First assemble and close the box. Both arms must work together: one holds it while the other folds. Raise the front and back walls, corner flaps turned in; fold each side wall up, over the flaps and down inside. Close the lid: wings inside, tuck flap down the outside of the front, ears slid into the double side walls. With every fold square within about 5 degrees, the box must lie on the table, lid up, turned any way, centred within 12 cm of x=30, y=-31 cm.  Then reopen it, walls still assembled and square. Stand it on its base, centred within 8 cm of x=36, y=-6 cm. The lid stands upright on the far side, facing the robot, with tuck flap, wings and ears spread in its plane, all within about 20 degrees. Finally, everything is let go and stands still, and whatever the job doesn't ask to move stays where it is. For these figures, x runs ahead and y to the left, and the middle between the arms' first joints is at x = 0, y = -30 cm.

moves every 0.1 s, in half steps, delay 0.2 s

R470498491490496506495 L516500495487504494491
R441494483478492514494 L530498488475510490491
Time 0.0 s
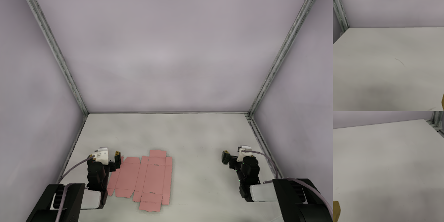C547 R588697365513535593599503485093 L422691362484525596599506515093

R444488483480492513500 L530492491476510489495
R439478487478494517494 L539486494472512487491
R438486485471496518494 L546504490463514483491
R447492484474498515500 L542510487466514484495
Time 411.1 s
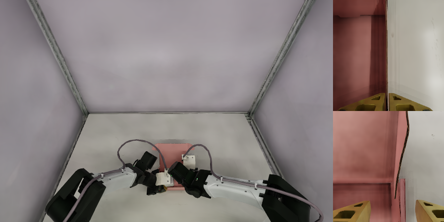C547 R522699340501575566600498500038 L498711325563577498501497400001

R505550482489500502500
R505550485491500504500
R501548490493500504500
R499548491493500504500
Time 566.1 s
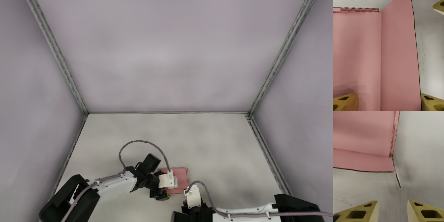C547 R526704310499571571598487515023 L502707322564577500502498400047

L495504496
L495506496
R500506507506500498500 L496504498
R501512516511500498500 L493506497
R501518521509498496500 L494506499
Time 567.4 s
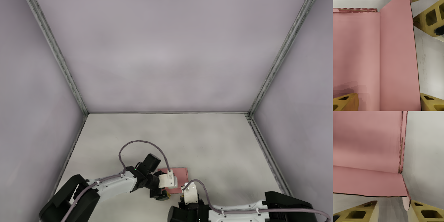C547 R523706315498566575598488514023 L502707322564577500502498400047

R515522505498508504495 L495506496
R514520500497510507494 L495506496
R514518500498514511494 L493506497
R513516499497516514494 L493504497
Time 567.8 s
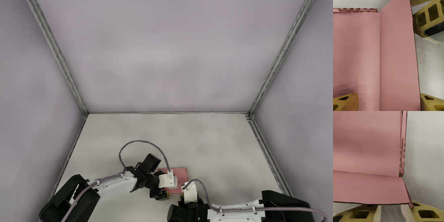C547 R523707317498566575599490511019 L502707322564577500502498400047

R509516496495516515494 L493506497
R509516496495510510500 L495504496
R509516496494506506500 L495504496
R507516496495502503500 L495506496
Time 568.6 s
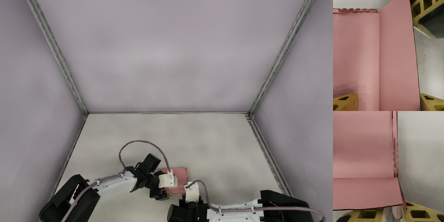C547 R523707317499565576600498503009 L502707322564577500502498400047

R508516495 L495504496
R508516495 L495504496
R509516496 L495504496
R509516496 L494504499
R508516495 L493504497
R508516495 L496504498
R508514495 L496504498
R508516495 L496504498
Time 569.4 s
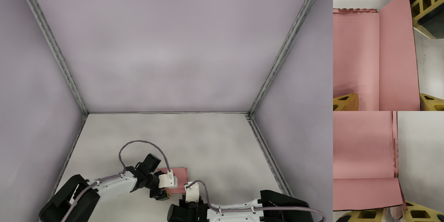C547 R523707317499565576600499502009 L502707322564577500502498400047

R508516495 L496504498
R508514495 L496504498
R508514495 L496504498
R508514495 L496504498
R508516495 L496504498
R508514495 L496504498
R508514495 L497504499
R508514495 L496504498
R508514495 L497504499
R508514495 L497504499
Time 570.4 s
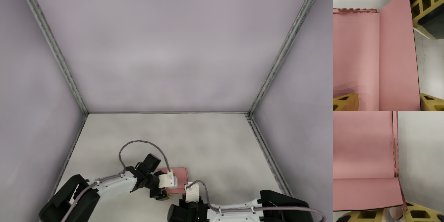C547 R523708317498565576600500502009 L502707322564577500502498400047

R511514495 L497504499
R511516495 L497504499
R509514496 L497504499
R509510496 L497504499
R508510497 L497502499
R509510496 L497502499
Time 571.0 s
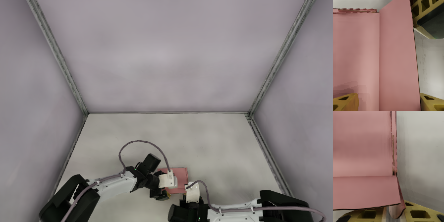C547 R523708317498566575600500502009 L502707322564577500502498400047

R508508497 L497502499
R509508496 L497502499
R509508496 L497502499
R509508496 L497502499
R509508496 L497502499
R509508496 L497502499
R508506497 L497502499
R503504498 L497502499
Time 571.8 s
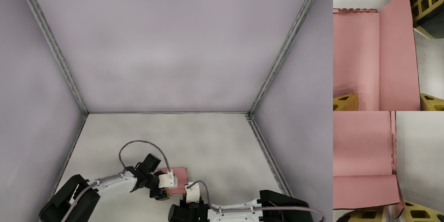C547 R524709317498566575600500502009 L502707322564577500502498400047

hold
hold
L499502498
hold
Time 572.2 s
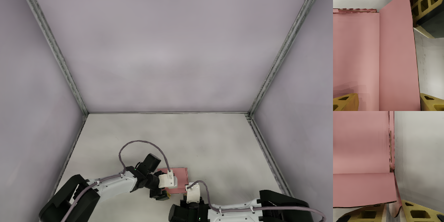C547 R524710317498567574600500502009 L502707322564577500502498400047

hold
L497502499
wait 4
R500498500500500500495
R498498501500500500495
hold
R498496501
hold
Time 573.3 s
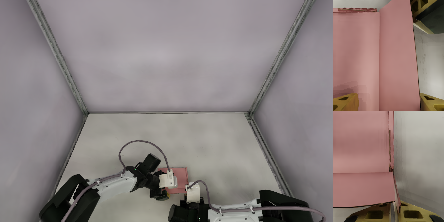C547 R524710317499567574600499502001 L502707322564577500503498400047

hold
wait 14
R498498501501502502500
R497498499500504504500
R497498499500504504500
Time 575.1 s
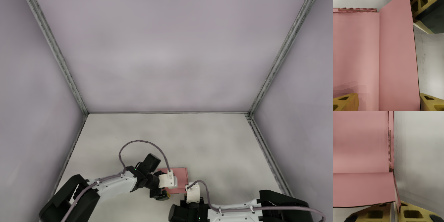C547 R524710317499567574600499502001 L502707322564577500503498400047

R498498501502504503500
R498498501502504503500
hold
hold
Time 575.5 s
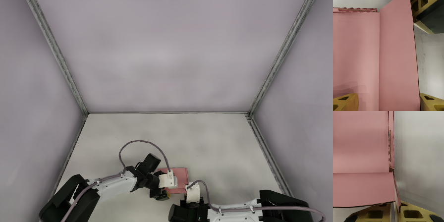C547 R524710316499568574600499502001 L502707322564577500503498400047

hold
hold
hold
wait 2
R497502499501500502500 L499498498
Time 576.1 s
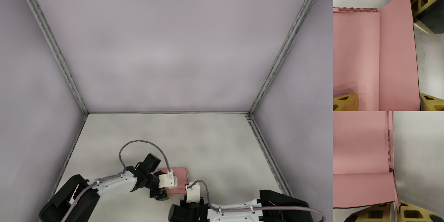C547 R524710316499568574600501501001 L502707322564577500503498400047

R495506496498498501500 L499496498
R496506498498498501518 L499490498500500500507
R496506498498498501518 L499486498500500500507
R497502495500498500522 L500478500500500500508
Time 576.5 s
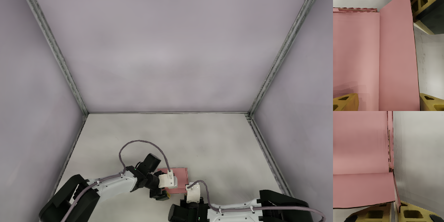C547 R524710316499568574600501500004 L502707321564577500502498400049

R497498495503500501513 L501472502
R499490487503500501509 L496452500
R501482483 L491434501507500496500
R501474471 L495432503510500494500
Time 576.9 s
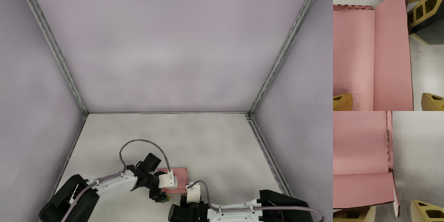C547 R524710316499568574600502500029 L501706320562578497502495400058

R502464466 L508430512513502487500
R502454463 L519428526521498482500
R503450460 L524424534528496480500
R509456470502494499500 L524420534533488481500
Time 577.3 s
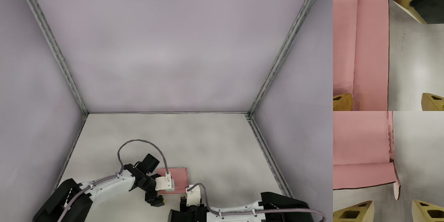C547 R524707312500568574600501500032 L496706315554584492505488401058

R514464481501490497500 L525422532537484483500
R516466495500474496500 L521428525536478486500
R509466499500458496500 L519434519537478488500
R509472506498446489495 L517438520537474488500
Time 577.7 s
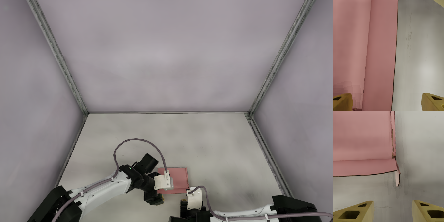C547 R523700309497567574600503502032 L494702317552585502511495401058

R499482510495440489495 L517436522537474488500
R486488519494436490494 L515436524539472487500
R477492520492430491494 L514436522538472485500
R467494523493426493494 L512438519536470486500
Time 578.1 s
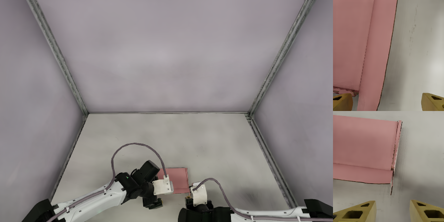C547 R526694311485567572598500521027 L491700314545588515521506402058

R459492521495424496494 L511440517536470486500
R452496521494420499494 L510442515536470486500
R446496520496418500494 L507446515535470485500
R444496520498418504494 L507448515535468485496
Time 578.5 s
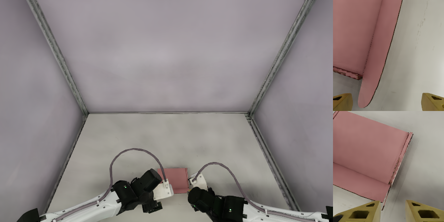C547 R527693317474572565591496540020 L489698313538588528529517406058

R436494519498416508495 L507450515537468483500
R429494522499416510495 L509454513536468482495
R422486526501416513500 L507456515536468482500
R420482527504416517495 L508460516535466480500
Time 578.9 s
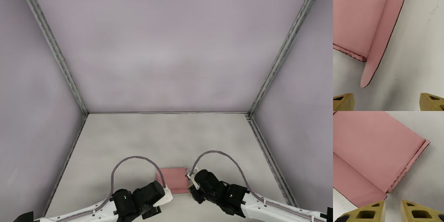C547 R526696323462579548575496566010 L485698310526587543538531413054

R422482524505418518495 L511464517535466480500
R429488519505418518500 L515470519533466481494
R435494513505420518500 L516478521531466482494
R444500505504420517500 L517484522531466482495
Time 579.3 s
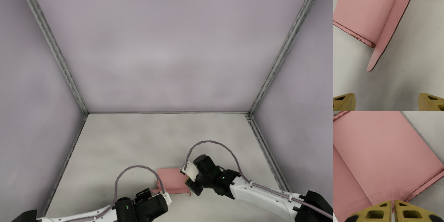C547 R521699329451582531552499585000 L482698309516581556546544423051

R453504497503424515500 L521480522530468481500
R460498490501438516507 L525476520525476477500
R467498486501448516500 L529472519524478475500
R472498482500454514500 L534470519523480473500
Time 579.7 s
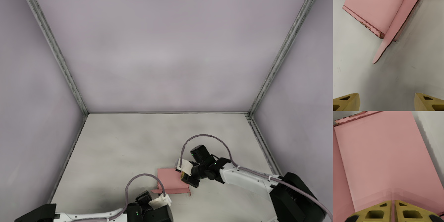C547 R516702334444582514526501597000 L480701309503576565552554434046

R474502486500458514500 L535474518523480476500
R476498489498464515500 L540470517522484474500
R478500488498474515500 L544466517519488471495
R480500487498480515500 L544466517517492470495
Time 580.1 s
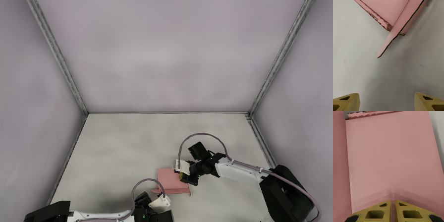C547 R514704334443582504510502600000 L478702310495571570555560443046

R480500487498484515500 L546468516515494471500
R479498490498484515500 L545470514513496472500
R479496490499486517500 L546470513510496472500
R479492490499486517500 L548468512510498472500
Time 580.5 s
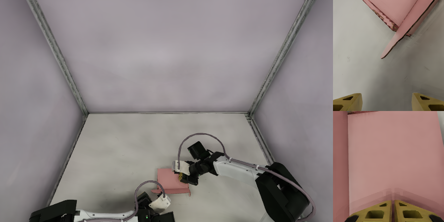C547 R514705334443582501506502600000 L477703311492569572557562447041

R480488491499488517500 L548466512510498472500
R480488491499488517500 L547468510510500472500
R480488491499488517500 L545468511510500472500
R480488491499488517500 L545468511510500472500
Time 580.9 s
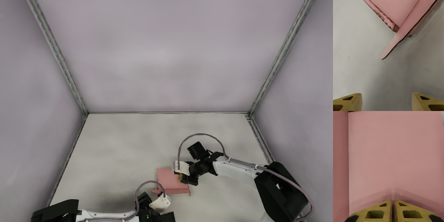C547 R514706333443582500505503600000 L478703311492568573558563448041

R480490491499488517500 L545468511510500472500
R481490493501488516500 L545468511510500472500
R484492494501492513500 L545468511510500472500
R487496494499492510500 L544470510509500473500
R488496493499494510500 L540472507507500474500
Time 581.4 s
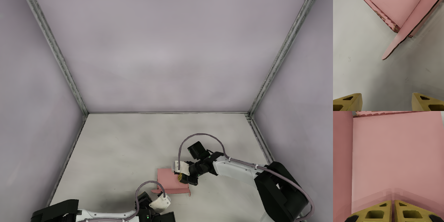C547 R513705333441581499502503600000 L478703311491568573558563448041

R490498492498494508500 L532480506506500480500
R490496492498494508500 L525486505505500482500
R490496492498494508500 L522488505504498483500
R490496492498494508500 L522488505504498483500
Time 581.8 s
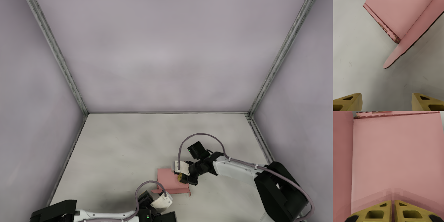C547 R513705333440580499502502600000 L480700312495567574560562449041

R490496492498494508500 L522488505502500485500
R490496492498496508500 L522488505502500485500
R491498494498496508500 L522488505503500486500
R495500496499498506500 L522488505503500486500
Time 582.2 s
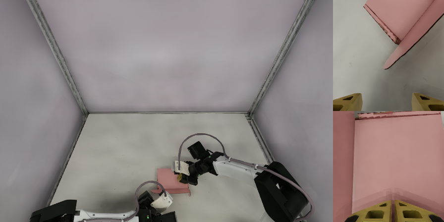C547 R513705333440580499501502600000 L480700312495566575561561450041

R497502495 L522488505503500486500
R498504497 L521488503503500486500
R498504497 L521488503503500486500
R500504496 L519490504503500486500
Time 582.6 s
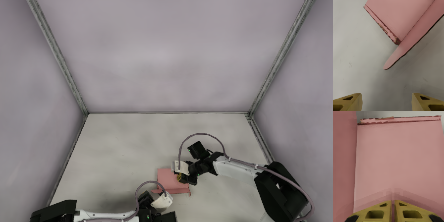C547 R512704333438579498500502600000 L480700312495566575561561450041

R500504496 L517490504501500487500
R500504496 L517492504502500489500
R500504496 L514492503502500489500
R500504496 L514492503501500490500
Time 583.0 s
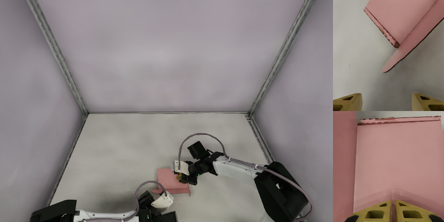C547 R512704333438578498500502600000 L481700312496566575562560450041

R500504496 L514492503501500490500
R501506494 L513492501501500490500
R501506494 L511492502501500490500
R502506496 L511492502501500490500
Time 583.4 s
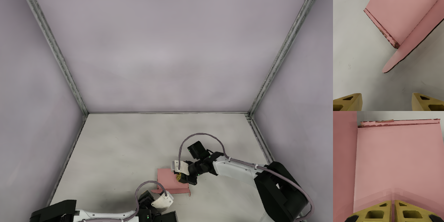C547 R511704333437578498500502600000 L481700312496566575562560450041

R501504497 L511492502501500490500
R502504496 L511494502502500492500
R503504498 L511494502502500492500
R502504496 L511496502500500493500
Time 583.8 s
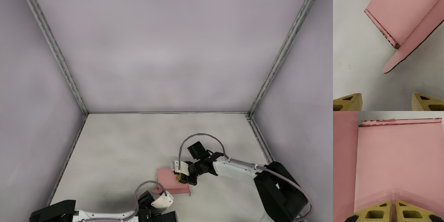C547 R511704333437578498499502600000 L481699312497566575563560450041

R502502496 L509496503500500493500
R502504496 L508496502500500493500
R502506496 L509500506500498493500
R502510496 L508506509498496494500
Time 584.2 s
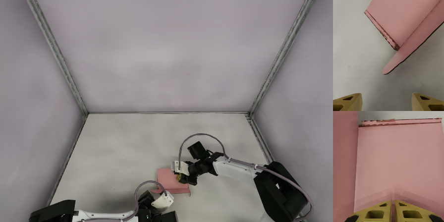C547 R511704333437578498499502600000 L482699312497566575563559450041

R502514496 L508510516500496496506
R502516499 L507516522500498496506
R502516499 L506522525
R502512499 L504526521
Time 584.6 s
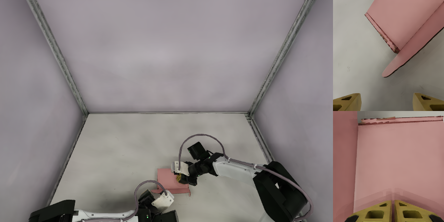C547 R512705332437578498499503600000 L483699313498566576565558451045

R503510498 L500530514
R503510498 L496534512496504505500
R505512497 L496536512494504506500
R505512497 L497534509494504506500
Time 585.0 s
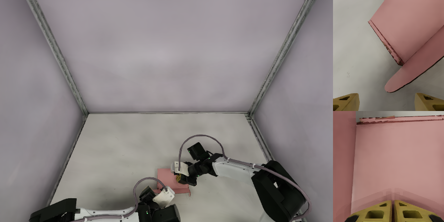C547 R511706333436577498499502600000 L484699316499564577567557453046

R507514496 L497534507493504504500
R507516496 L497534507493504504500
R507516496 L495534503493504504500
R507516496 L496532500493504504500
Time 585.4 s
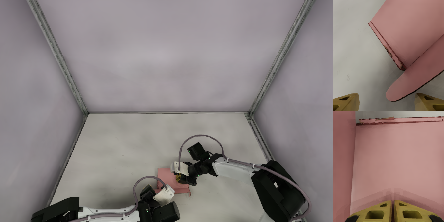C547 R511706333436577498499502600000 L484701319499564577567558454046

R508516495 L495528496492504503500
R508516495 L495528496492502503500
R508516495497500495500 L495528496492502503500
R508516495497500495500 L495528496492502503500
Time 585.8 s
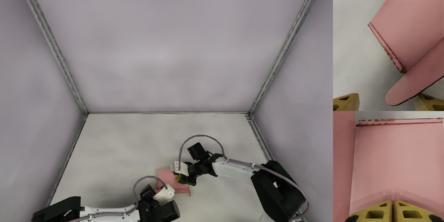C547 R511706333435576498499502600000 L484701319499563577567558453046

R508516495498500494500 L495528496493502504500
R508516495498502494500 L495528496492502505500
R508516495498502494500 L495528496493502504500
R508516495498502494500 L495526496492502503500
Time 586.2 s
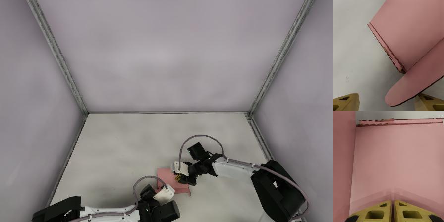C547 R511706333435576498499502600000 L484701319499563577567558453046

R510516494497502492500 L495524496492502503500
R510516494497502492500 L495524496492502503500
R510516494497502492500 L495524496492502503500
R510516494497502492500 L495524496492502503500
R510516494497502492500 L495524496492502503500
R510516494497502492500 L495522496493502504500
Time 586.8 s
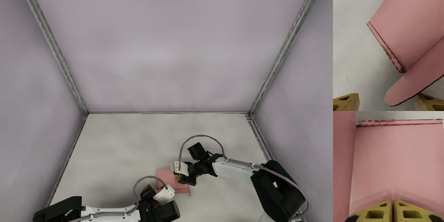C547 R511706333435576498499502600000 L484702319499564577567558453046

R510514494497502492500 L495516496495502503500
R510514494497502492500 L499508498
R510514494497502492500 L500504500
R510514494497502492500
